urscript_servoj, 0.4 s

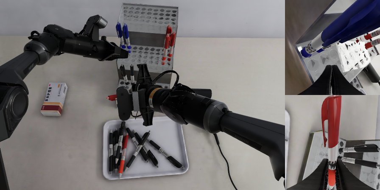R joints 45 109 -71 -12 14 -51, 364 57 153, 50 48 -72, 77 12 62, 10. L joints -5 129 -98 -65 57 54, 505 96 165, 30 -78 -55, -52 -62 58, 0. Camera 12 5 718, 52 4 -85, 4 -100 -2
servoj([0.7836, 1.9098, -1.2308, -0.2063, 0.2487, -0.8868]) # right
rq_move(230) # right
servoj([-0.0850, 2.2487, -1.7113, -1.1403, 0.9866, 0.9373]) # left
rq_move(255) # left

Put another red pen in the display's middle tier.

servoj([0.7175, 1.8610, -1.1305, -0.0950, 0.0413, -0.7041]) # right
rq_move(255) # right
servoj([-0.0875, 2.2613, -1.7169, -1.1140, 0.9853, 0.9143]) # left
